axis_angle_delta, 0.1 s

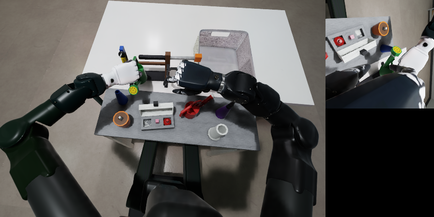R 417 71 285, -5 64 -76, 14 76 63, 35, tips -15 79 174, -17 136 183, -23 96 122, -42 99 120, -60 102 115. L 538 241 182, 72 4 -69, 20 -97 15, 12, tips -4 103 167, -6 138 177, 4 105 117, 24 109 118, 42 111 116. Camera 171 60 717, 36 6 -93, 13 -99 -1

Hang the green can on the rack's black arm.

right position: 0.0 0.0 0.0; gripper: 4.2; thumb: 0.0 0.0 0.0; index: 0.0 0.0 0.0
left position: 3.2 0.1 -0.4; rotation: -0.01 0.62 -0.79 0.7; gripper: 0.0; thumb: 0.0 0.0 0.0; index: 0.0 0.0 0.0
